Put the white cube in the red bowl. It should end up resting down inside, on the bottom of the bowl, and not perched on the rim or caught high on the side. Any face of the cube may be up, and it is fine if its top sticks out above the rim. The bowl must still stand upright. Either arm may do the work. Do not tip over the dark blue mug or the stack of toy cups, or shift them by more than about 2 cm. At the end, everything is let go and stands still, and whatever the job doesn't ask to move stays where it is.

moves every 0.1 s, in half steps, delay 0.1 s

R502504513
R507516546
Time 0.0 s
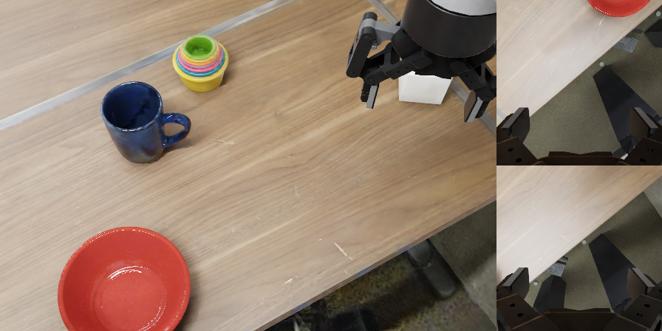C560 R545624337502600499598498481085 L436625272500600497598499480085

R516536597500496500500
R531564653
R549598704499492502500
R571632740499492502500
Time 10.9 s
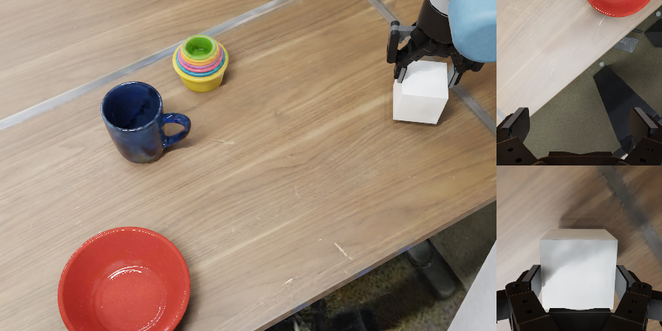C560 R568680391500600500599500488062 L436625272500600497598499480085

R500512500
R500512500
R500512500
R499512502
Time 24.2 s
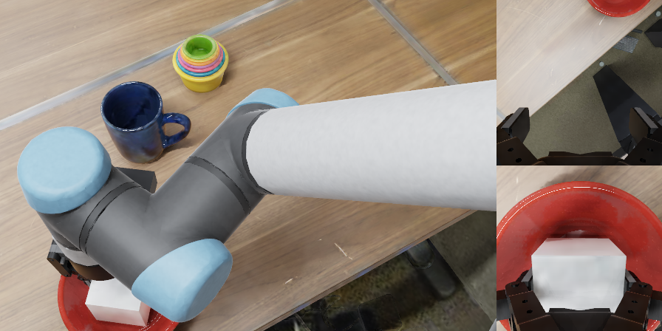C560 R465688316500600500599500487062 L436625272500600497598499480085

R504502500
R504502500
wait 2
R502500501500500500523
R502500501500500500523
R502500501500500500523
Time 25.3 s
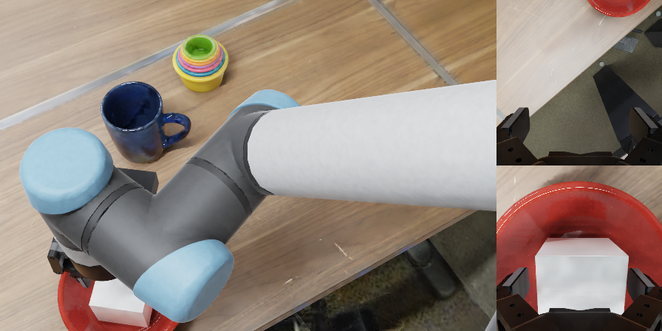C560 R465689316500600500599500487085 L436625272500600497598499480085

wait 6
R500488500
R500476500
R500464500
R499454502
R499448502
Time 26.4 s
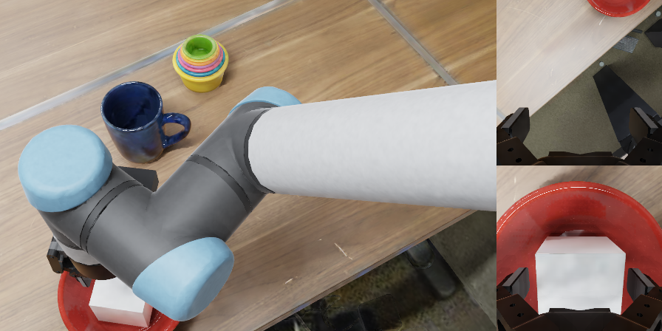C560 R466687316500600500599500487085 L436625272500600497598499480085

R499446502
R497444501
R497444501
R497444501
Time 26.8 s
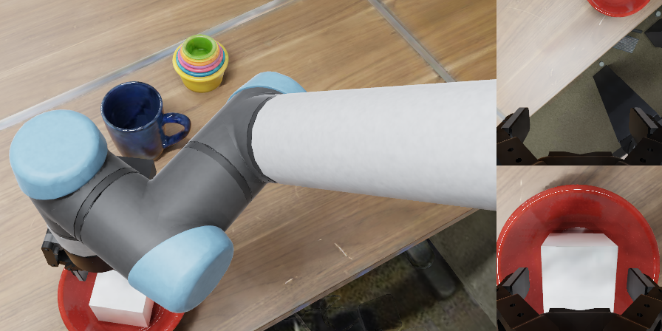C560 R466682316500600500599500487085 L436625272500600497598499480085

R497444501
R497444501
R497444501
R497456501
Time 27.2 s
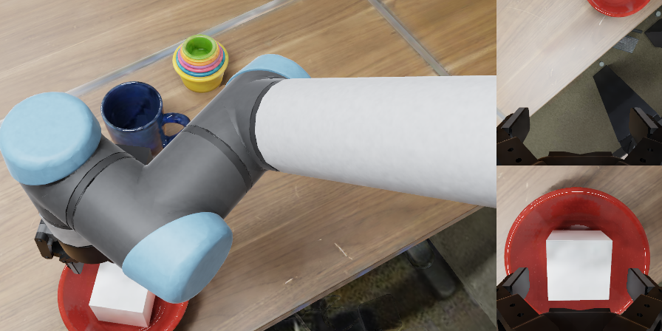C560 R466676316500600500599500487085 L436625272500600497598499480085

R497468501
R497478501
R497486501
R497490501
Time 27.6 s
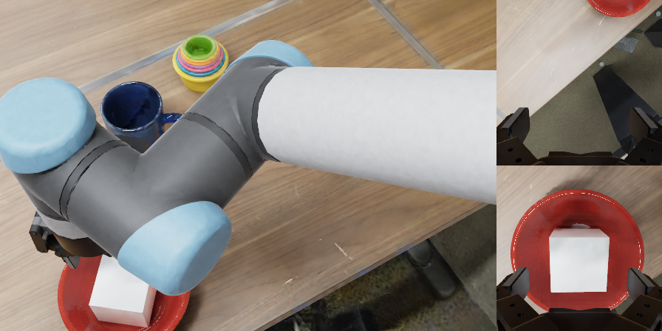C560 R466672316500600500599500487085 L436625272500600497598499480085

R499494502
hold
hold
hold
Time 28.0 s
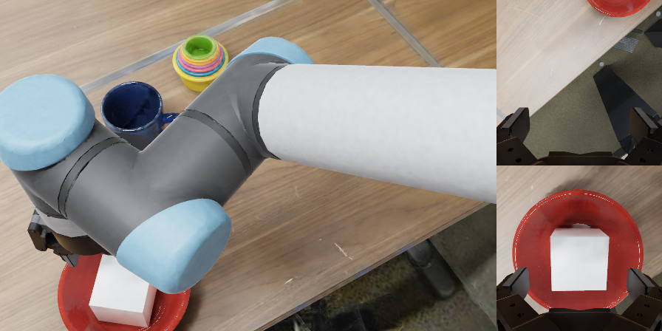C560 R466671316500600500599500487085 L436625272500600497598499480085

hold
hold
hold
hold
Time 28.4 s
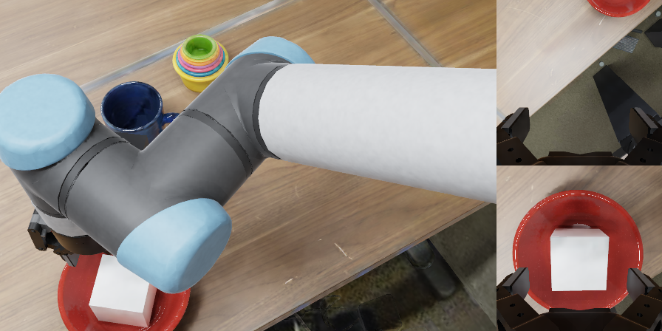C560 R466671316500600500599500487085 L436625272500600497598499480085

hold
hold
hold
hold
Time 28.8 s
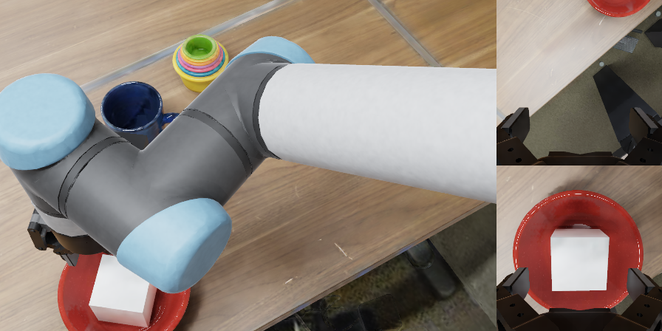C560 R466671316500600500599500487085 L436625272500600497598499480085

hold
hold
hold
hold
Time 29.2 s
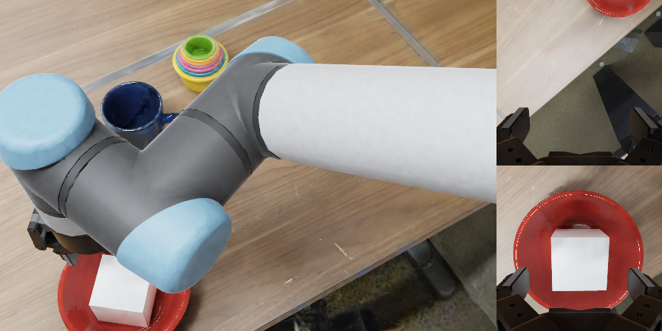C560 R466671316500600500599500487085 L436625272500600497598499480085

done
